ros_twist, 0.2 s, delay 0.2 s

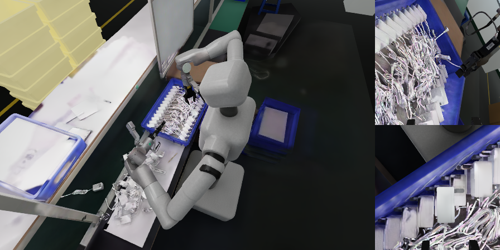R 258 -292 150, -29 20 -94, 58 81 -1, 41. L 352 -6 197, -3 -96 -28, -49 -23 84, 59. Camera 8 482 1102, 18 -51 -84, -94 -34 0

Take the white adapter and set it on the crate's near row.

finished: true
